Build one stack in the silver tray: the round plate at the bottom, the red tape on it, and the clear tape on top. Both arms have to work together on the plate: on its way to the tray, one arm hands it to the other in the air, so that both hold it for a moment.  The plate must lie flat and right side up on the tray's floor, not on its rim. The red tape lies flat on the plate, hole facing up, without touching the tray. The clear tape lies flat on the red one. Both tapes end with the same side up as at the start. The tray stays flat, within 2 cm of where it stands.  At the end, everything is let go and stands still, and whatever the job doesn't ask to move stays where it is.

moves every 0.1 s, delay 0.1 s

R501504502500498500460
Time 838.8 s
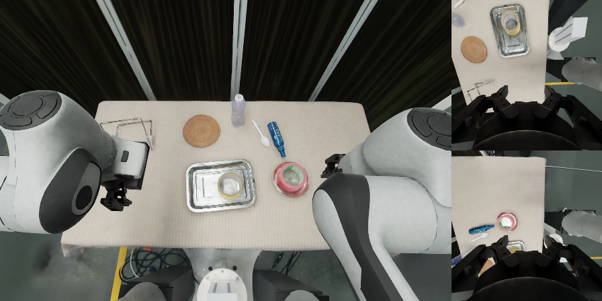C567 R565645278501600498498498400085e560559161 L441644284499600498495498400085e434559167

R501507504500496500460
R502515508500491500462
R503522511500487500478
R505533516499482500494
R507541519498478500500
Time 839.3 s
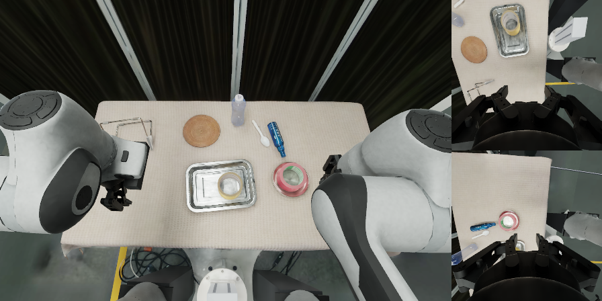C567 R565647280501600500506500400044e560558163 L441644284499600498495498400085e434559167

R508547522498475500500
R508549524497474500500
R508550524497473500500
R508549525497473500500
R509548525498473499500
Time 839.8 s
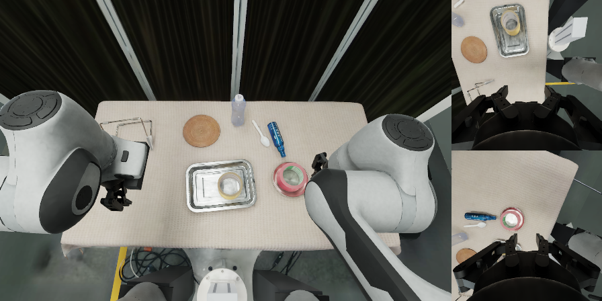C567 R567661288500600501535501406044e563553176 L441644284499600498495498400085e434559167

R509548525498473499500
R509548524498475499500
R508550524498476499500
R507540519498482499500
R506539517498484499500
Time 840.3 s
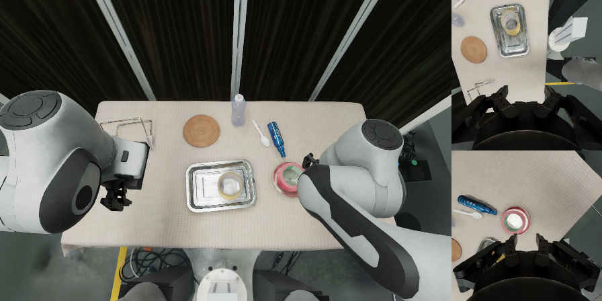C567 R569677295499600501561502421044e565550194 L441644284499600498495498400085e434559167

R505536515498487499500
R504534513499488500500
R503527510499491500500
R502525508498493501500
R501522507498495501500
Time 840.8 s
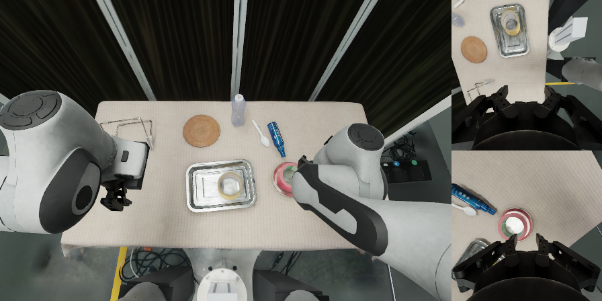C567 R571687299501600501572500431044e564551208 L441644284499600498495498400085e434559167

R500520507499496501500
R500519506499496501500
R500518505499497501500
R500515505
R501515504
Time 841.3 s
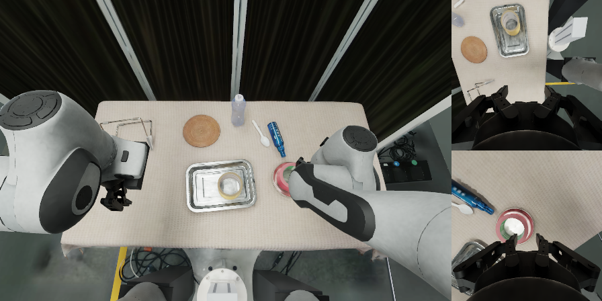C567 R571692300501600501575500434044e564552214 L441644284499600498495498400085e434559167

R501515504
R501515504499498501500
R500513503
R500510503
R500508503
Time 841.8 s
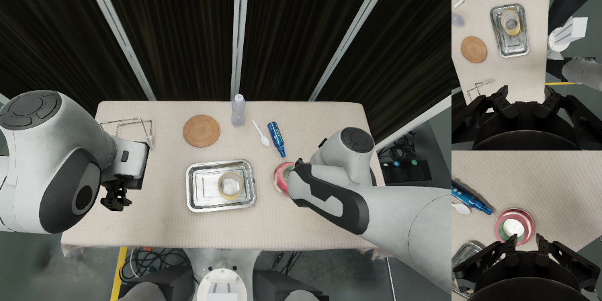C567 R571695301501600500576500435044e563552217 L441644284499600498495498400085e434559167

R500506503
R500506503
R500506502
R500506502
R500505502
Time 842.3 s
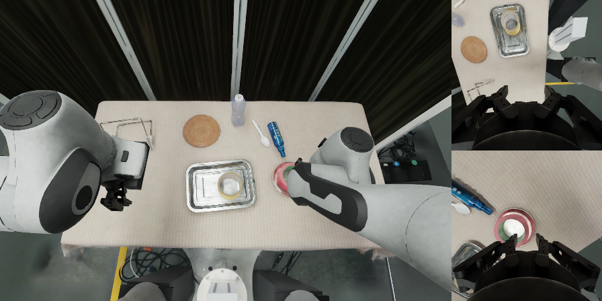C567 R571696301500600500576500435044e563553218 L441644284499600498495498400085e434559167

R500503501
hold
hold
hold
hold
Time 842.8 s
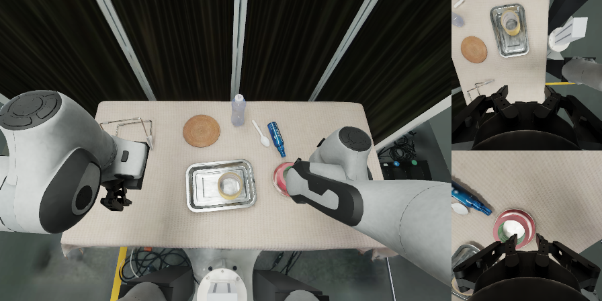C567 R571697302500600499577500436044e563553220 L441644284499600498495498400085e434559167

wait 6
R500509500
R501519501
R502528501 L503503501500498500460
R502537500 L507505502500495500460
R502537499 L514511505500490500461
R501534499 L522516508500485500475
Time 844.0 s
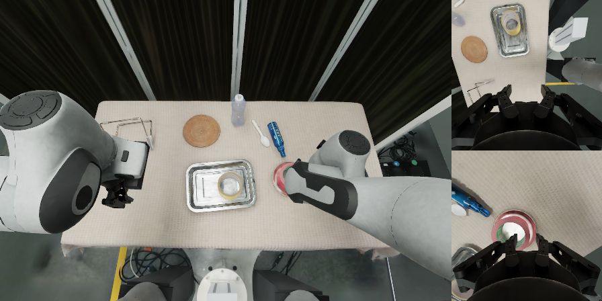C567 R572702302499600501576501435044e562554224 L442644284499600498497498400063e435559168

R499524500499500499460 L532525511500480500489
R498515502499500500460 L538532513499476500500
R498508502499500500460 L541537514499474499500
R498504503500500500475 L541539515498472499500
R498504502499500500486 L529531511498479499500
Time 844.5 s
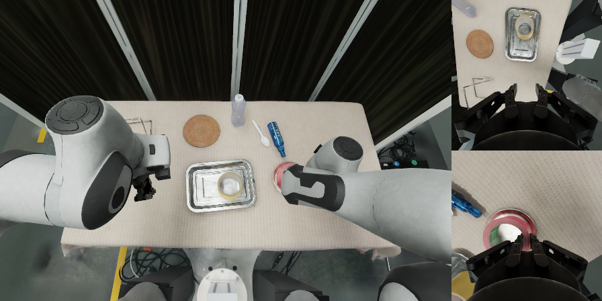C567 R572708301500600500576500435014e562557230 L453650288499600500521501402045e437556173

R498503501499500500486 L528530511498479499500
R499503501499500500486 L530529512498477499500
R499503500 L524522511499481499500
R500502500 L529525512499480499500
R500501499 L532527514499477498500
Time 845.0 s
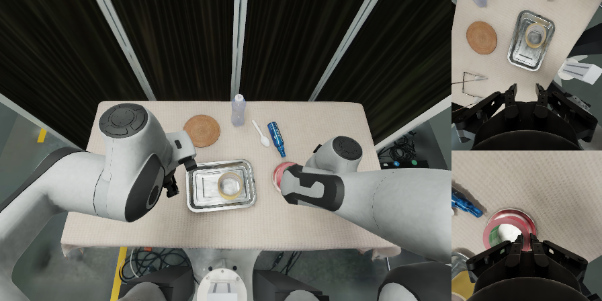C567 R572708301500600500576500436014e561557230 L463659291498600500545501411045e440553182

L526522513499481498500
R500497499 L530525514498479498500
R500492499 L533527515498477498500
R500491499 L528522514498481498500
R502481501 L532525514498480498500
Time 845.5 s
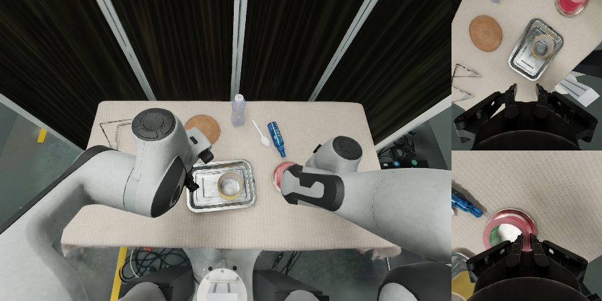C567 R571708302500600500576500436014e561557230 L472666295498600501565502424045e443552191

R504471503500499500490 L535528515498477498500
R504472503 L528523513498481498500
R510466508500498499490 L530528513498481498500
R516464511500497499490 L531532515498480499500
R517468510500497499490 L526530514499482499500
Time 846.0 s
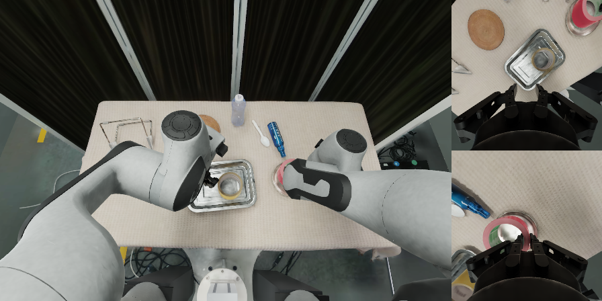C567 R572702304499600500577501436014e562555227 L482674298500600501581501441045e446551202

R524472518500495499490 L524534513498484500500
R529476523499493498490 L523537513498485500500
R529481523499492498490 L519534512499487500500
R532487528499492498490 L517533511499489500500
R534494532498491498490 L515531509499491499500
